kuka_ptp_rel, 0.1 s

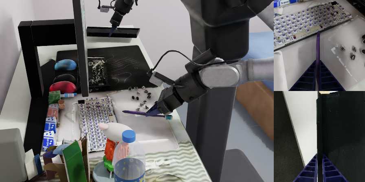R joints -37 -91 94 -62 -11 -18 16, 277 -672 54, 48 -15 -87, -29 -96 1, 12. L joints 34 28 -30 -129 -6 29 79, 236 124 46, 70 -33 -63, -42 -91 0, 9. Camera 444 1051 688, -16 -85 -50, -98 18 0

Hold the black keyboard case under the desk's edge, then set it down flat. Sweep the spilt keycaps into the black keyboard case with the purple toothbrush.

R: PTP_REL {A1 5.14, A2 -0.98, A3 -4.37, A4 -1.40, A5 -3.56, A6 -1.26, A7 -7.63}
R: GRIP(0.0)
L: PTP_REL {A1 -2.19, A2 1.70, A3 -0.92, A4 0.54, A5 1.62, A6 0.09, A7 0.46}
L: GRIP(0.0)
